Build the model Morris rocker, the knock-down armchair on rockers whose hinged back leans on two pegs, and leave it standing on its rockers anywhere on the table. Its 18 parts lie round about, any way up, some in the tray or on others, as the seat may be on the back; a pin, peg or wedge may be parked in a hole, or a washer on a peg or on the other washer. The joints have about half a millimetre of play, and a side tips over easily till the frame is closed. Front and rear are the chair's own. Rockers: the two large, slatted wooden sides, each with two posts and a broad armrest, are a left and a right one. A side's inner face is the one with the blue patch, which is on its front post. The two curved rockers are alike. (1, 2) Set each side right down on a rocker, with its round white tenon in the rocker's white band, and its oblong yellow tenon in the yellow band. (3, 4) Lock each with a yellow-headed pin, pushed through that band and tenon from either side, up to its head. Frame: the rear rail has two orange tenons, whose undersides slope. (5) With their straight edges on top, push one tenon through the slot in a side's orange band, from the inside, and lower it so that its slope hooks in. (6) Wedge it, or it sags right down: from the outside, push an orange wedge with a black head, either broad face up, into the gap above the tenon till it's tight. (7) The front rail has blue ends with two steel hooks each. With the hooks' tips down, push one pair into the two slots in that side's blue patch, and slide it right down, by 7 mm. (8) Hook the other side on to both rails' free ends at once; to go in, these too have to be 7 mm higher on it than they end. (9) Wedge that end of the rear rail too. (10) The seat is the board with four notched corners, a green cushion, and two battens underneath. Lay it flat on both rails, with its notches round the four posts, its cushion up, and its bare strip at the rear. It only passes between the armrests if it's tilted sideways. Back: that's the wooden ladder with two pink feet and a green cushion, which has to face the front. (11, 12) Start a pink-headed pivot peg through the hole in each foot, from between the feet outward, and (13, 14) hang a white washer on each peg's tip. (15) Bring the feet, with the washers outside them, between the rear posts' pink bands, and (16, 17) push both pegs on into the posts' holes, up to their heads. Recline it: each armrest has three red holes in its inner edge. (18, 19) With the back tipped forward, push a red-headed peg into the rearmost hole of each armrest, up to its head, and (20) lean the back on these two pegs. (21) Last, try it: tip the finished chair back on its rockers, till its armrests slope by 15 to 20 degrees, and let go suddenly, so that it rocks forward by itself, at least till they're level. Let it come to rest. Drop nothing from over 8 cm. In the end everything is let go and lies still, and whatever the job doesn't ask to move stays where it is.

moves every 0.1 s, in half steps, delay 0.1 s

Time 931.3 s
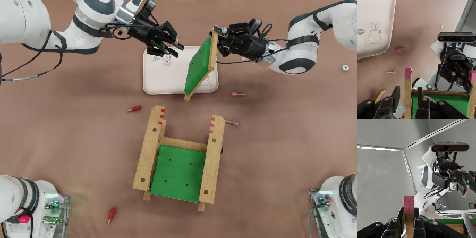C570 R522680386413451505451584474015e622615328 L498703384583546469553419525028e391609317

R510490524498504512490 L496500496
R512490524498504512490 L496502494
R512490524498504510490 L496504494
R512492524498502510490 L496504496
R508494520498502508490 L496502498
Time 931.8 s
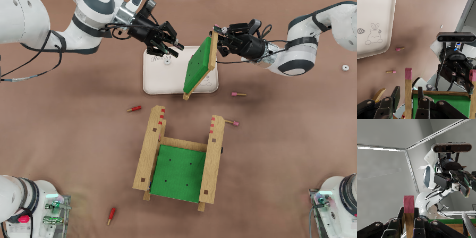C570 R523680386414449506449582475015e622616329 L498703383583546469554419525028e390609317

R504498518500500506490
R498498514
R494498510
R494498504
R496498500
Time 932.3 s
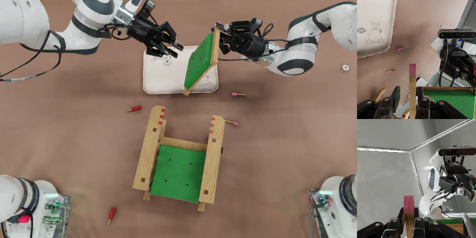C570 R524679389416446507446581475015e623618331 L498703383583546469554420525028e390609317

R498500496
R498502494
R500502494
R500502494
R500502494
R500502494
R500502494
R500502494
R500502494
R500502494
R500502494
R500502496
hold
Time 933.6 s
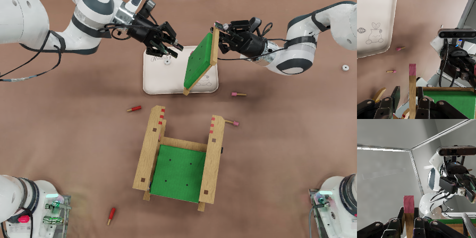C570 R523679389416446506446581475015e623618331 L498703383583546469554420525028e390609317

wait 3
L504504500
L508504500
L514508498502498500500
L520512496
L526516494
L532516492
L536518492
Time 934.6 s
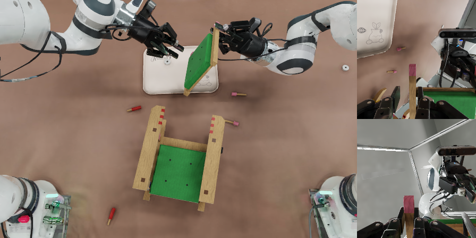C570 R523680389416446506447581475015e623618331 L499704382583547469554420525028e391609317

L538518494
L538520496
L538520498
L540520500
L540518500
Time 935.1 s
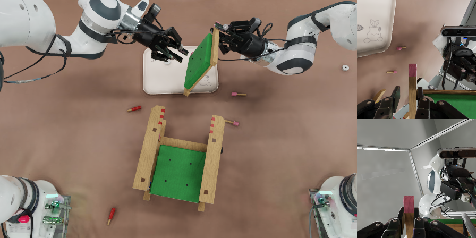C570 R523680389416446506447581475015e623618331 L502706380583547469555420525028e392609317

L536514504
L534514506
L536512508
L534510508
L536510508
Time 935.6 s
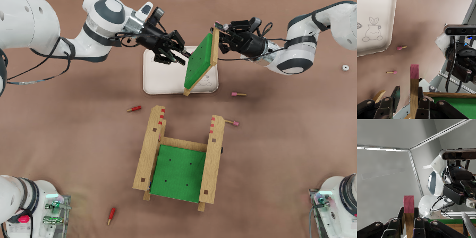C570 R523679389416447506447581475015e623618331 L505708378582547469555421525028e394610317

L536510510502498496500
L536510510502498496500
L536510510502498494500
L534508512502498494500
R496496500 L534506512502498494500
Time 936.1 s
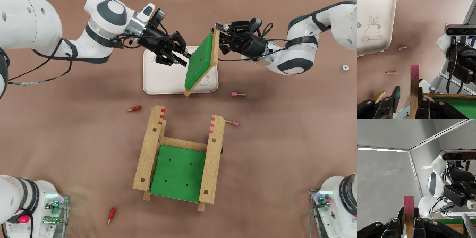C570 R524680389415447506447581475015e623618331 L505709378582548469555421526028e394610317

R496496500 L532506512502498494500
R496496500 L532506512502498494500
R496496500 L532506510
L528508510
L516506508
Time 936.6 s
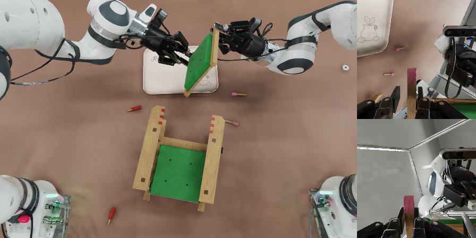C570 R523679388415447506448581475015e622618330 L509709378583546470554420526028e395612318

R502502504 L504502508
R504502504 L498498506
R504502504 L494494502
R504502504 L492494500
R504502504 L492496498
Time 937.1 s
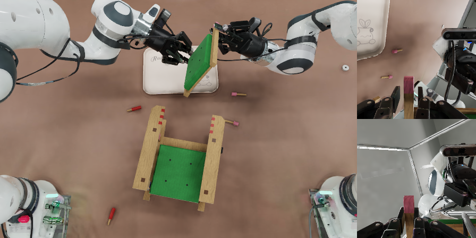C570 R523679388415447505448581475015e622617330 L511710379584545470553419525028e396613320

R504502504 L492496498
R504502504 L492496498
R504502504 L492496498
R502502504 L494496496
L494496494
L496496494
L496498492
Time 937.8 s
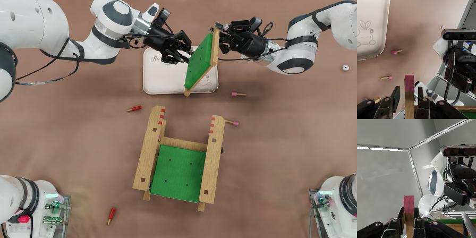C570 R524679389415447506447581475015e622617330 L510710380584545471553419525028e396613320

L494500492
L496502492
L496502494
L498500496
hold
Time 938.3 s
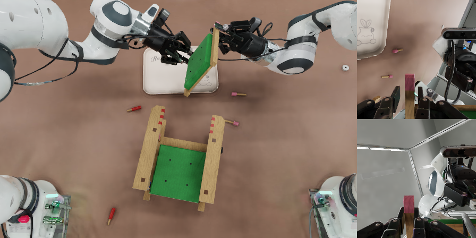C570 R523679388415447506447581474015e623618331 L510710379584546470553419525028e396613319

hold
hold
hold
hold
L500500502500500500472
L500500502500500500472
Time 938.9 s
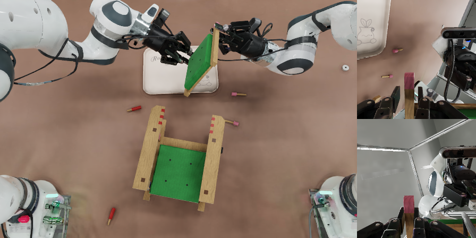C570 R523680388416447506447581474015e623618331 L510710379584546470553419525028e396612319

L500500500500500500472
L500500500500500500485
L500500500500500500485
L500500500500500500485
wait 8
R500500502500502500518
R500500502500502500518
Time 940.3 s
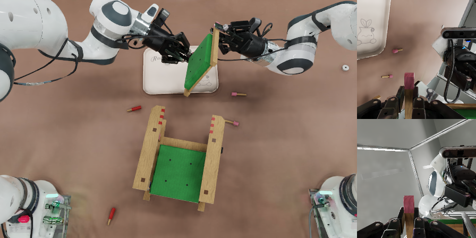C570 R523679388416447506447581474015e623618331 L509710379584546471553419525014e395612319

R500500502500502500518
R500500498500500500510
R500504496
R500504494 L502498502
R500504494 L502498502
R500504494 L502498502
R500504494 L502498502
R500504494 L502498502
R500504494 L502498502
R504506494 L502498502
R508508494 L502498502
R514510494 L502498502
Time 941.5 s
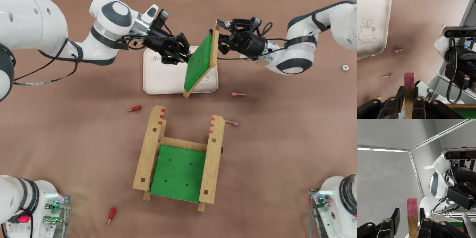C570 R523679389416446507447581475032e623618331 L509710379584546470553419526015e395612319

R518512494 L502498502
R530518494 L502498502
R540522492 L502498502
R548526490 L502498502
R550528488
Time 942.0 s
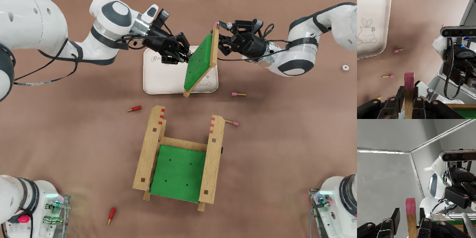C570 R527682390416447508446580474032e624619332 L509710379584546471553419525015e395612319

R546526486
R538522484
R528514484506498500500
R524512484506498500500
R522512482506496498500
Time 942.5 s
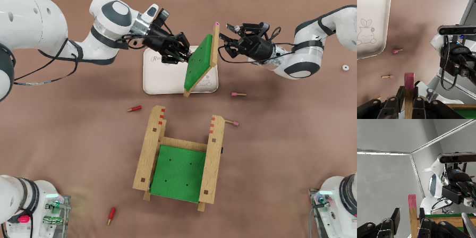C570 R532685390416446509446580473032e626621334 L509710379584546471553419525015e395612319

R524512482506496498500
R526514484506496498500
R526512484506498498500
R522510484506498500500
R516506484
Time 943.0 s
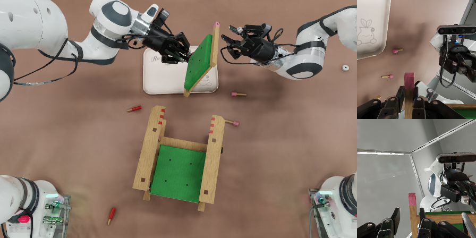C570 R535687390416446509446580473032e627621334 L509710379584546471553419525015e395612319

R512504484506496500500
R510504484506496498500
R510504486506496498500
R510502490
R508502494
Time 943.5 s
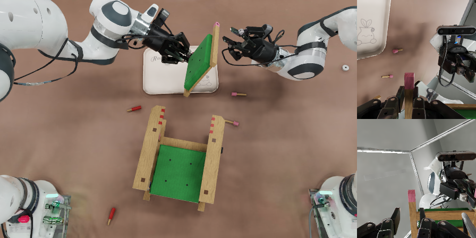C570 R536687388416446507447580474032e627622334 L509710379584546471553419525015e395612319

R504500496
hold
hold
hold
R484518488502500492500
R472534478504500484500
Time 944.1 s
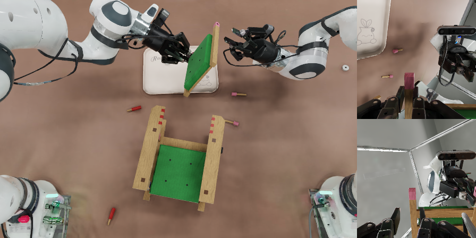C570 R536687387416447506447581475032e627622334 L509710379584546471553419525015e395612319

R456556466506500474500
R444572458508498468500
R442570456510498466500
R442570454512496464500
R446570452514496462500
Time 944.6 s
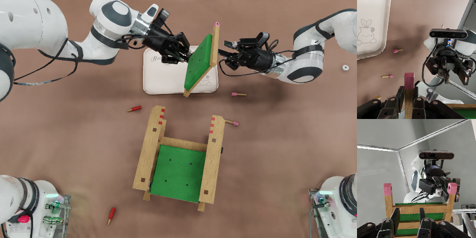C570 R529699381409459503460589479032e625622334 L509710379584546471553419525014e395612319

R454566454514496462500
R458566450518496460500
R464566448520496458500
R470554454518496462500
R476556450520494460512
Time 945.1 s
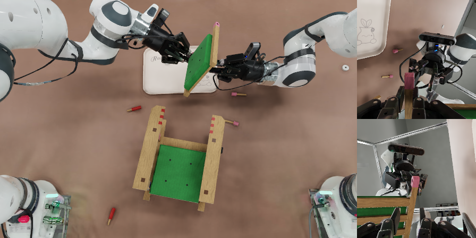C570 R521714372402479498479597488032e620620332 L509710379584546471553419525014e395612319

R480560448522494458512
R486548458518494464511
R490550456522494462500
R494554452526494460500
R498560450532492456500
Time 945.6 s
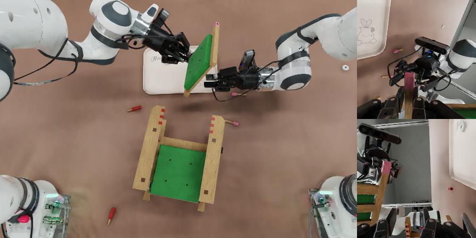C570 R518726364400500493500600501043e616617328 L509710379584546471553419525014e395612319

R502560446534490454500
R508554448534488454500
R514548452536488454500
R520540456536488456500
R526534460538488458500
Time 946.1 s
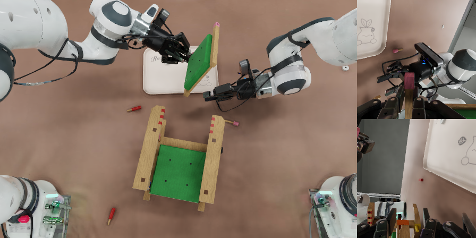C570 R519740355405528489525594524043e612612322 L509710379584546471553419525014e395612319

R530528464538488460500
R534524466538488460500
R536518470538488462500 L484494492506506502490
R538512472540488464500 L466486484510512502490
R538504474538488466500 L442476468520522504490
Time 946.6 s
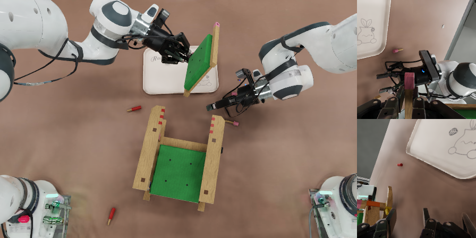C570 R525748349415552489541577549043e609607315 L509710379584546470553419525015e395612318

R538498476538488468500 L418466455528530504490
R528490482528494474500 L416468457526526504490
R528488484528494476500 L408464447528528502490
R532486484530494476500 L402464435532532500490
R526486488526496480500 L414474441528528500490
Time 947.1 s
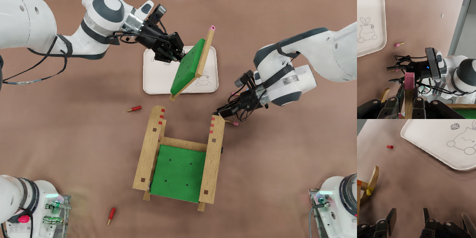C570 R532752345426567492546558568043e608603308 L501703374579549464554416506014e392607314

R532482484528494478500 L414476437530532498490
R536480482532492476500 L414478435534534496490
R544478478536490472500 L416484433538538492490
R548474474538488470500 L418490433540538488490
R554470472536486470500 L424496438542538486490
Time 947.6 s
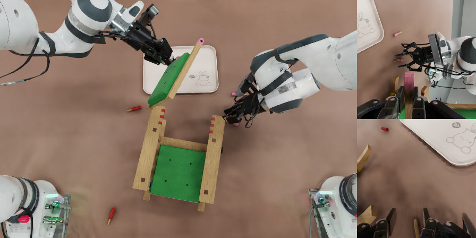C570 R539753343439579500545535582043e608600302 L492698365575551459548414480014e387601307

R556466470536484470500 L428502440542538484490
R558466470534484470500 L434504446542536484490
R560464470534482470500 L440504450542534484490
R552466472528486474500 L444504456544534482490
R544466474524490480500 L448502460544532482490
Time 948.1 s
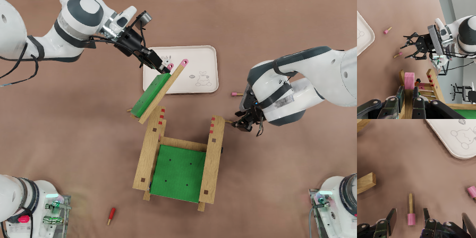C570 R551752339455589509535508593043e608597294 L486698359574552457530418452014e385598302

R528470482516496488500 L450500464546532480490
R514472488510502494500 L452500466546530480490
R506474492504506500500 L456502470546528480490
R500476492504508502500 L458506474546526480490
R500476492504508502500 L462510480546524478490
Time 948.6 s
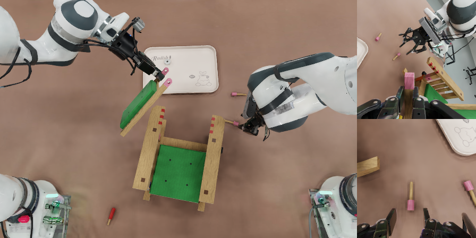C570 R554751338460591512530501595043e609595291 L482699356573553457508431428014e383596299

R498476494504508502500 L464514484548522478490
R498478494502506502500 L466518490548518478490
R498482494 L468520492550516478490
R500488494 L468518494550516480490
R500496496 L466516494552516480490
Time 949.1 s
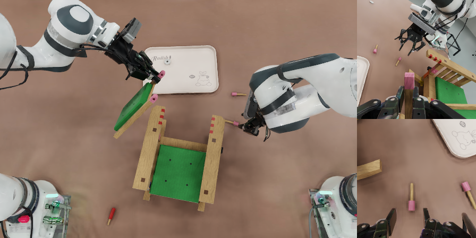C570 R554748337459590514532499595043e611594288 L480702356576553461487453412014e382596297

L464510496552516482490
R498506500 L464506498552514482490
R498506500 L462500500552514484490
R498506500 L462496500552512486490
R498506500 L464494498546510488490
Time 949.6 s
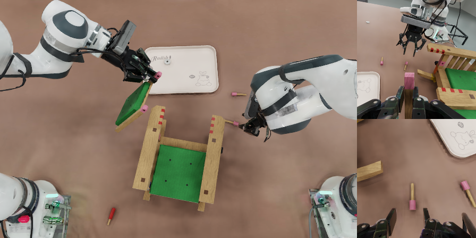C570 R554747337459590515534500594043e611594287 L477703358579553468473483405014e381595295

R500506502 L466494494540508490490
R500506502 L470496490528504496490
R500506502 L474500490520500500490
R500506502 L476502490514498502490
R500506502 L478502490510498502490
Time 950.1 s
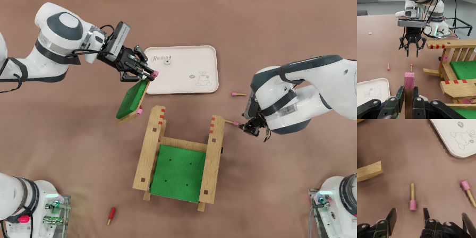C570 R554747337459590515534500594043e611594287 L476701358580553473470497405014e380593292

R500506502 L478504490510498502490
R500506502 L478504490510498502490
R500506502 L480502490508498502490
R498504502 L486498490
R498504504 L492496494
